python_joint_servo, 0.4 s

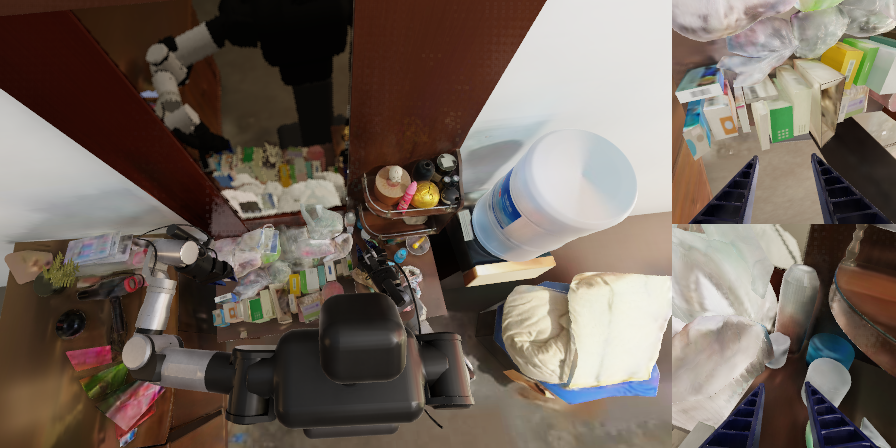R joints 3 -20 27 -97 2 5 -85, 418 -94 47, 86 42 -29, 47 -87 16, 34. L joints -16 76 -4 -95 94 98 69, 273 381 172, -12 -28 -95, 17 -95 26, 46. Camera 73 16 1331, 32 -1 -95, -6 -100 -1
right.servo_j([0.061, -0.353, 0.472, -1.690, 0.033, 0.092, -1.485])
right.gripper.move(0.034)
left.servo_j([-0.275, 1.332, -0.076, -1.650, 1.643, 1.709, 1.200])
left.gripper.move(0.046)

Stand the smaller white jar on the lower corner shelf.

right.servo_j([0.012, -0.382, 0.497, -1.646, 0.020, 0.061, -1.481])
left.servo_j([-0.276, 1.336, -0.079, -1.649, 1.645, 1.705, 1.202])
left.gripper.move(0.045)
